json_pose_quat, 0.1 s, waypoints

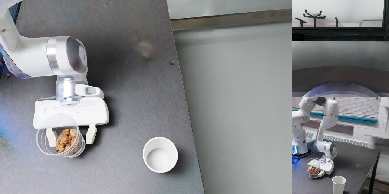R 350 -224 25, 0 -97 -24, 100 1 0, 79. Camera 540 -390 580, 4 45 -89, 100 -8 0
{"arm": {"position": [0.350, -0.224, 0.025], "rotation": [0.436, 0.554, 0.559, -0.437], "gripper": 0.079}}

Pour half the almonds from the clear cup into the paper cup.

{"arm": {"position": [0.347, -0.226, 0.027], "rotation": [0.434, 0.557, 0.559, -0.435], "gripper": 0.080}}
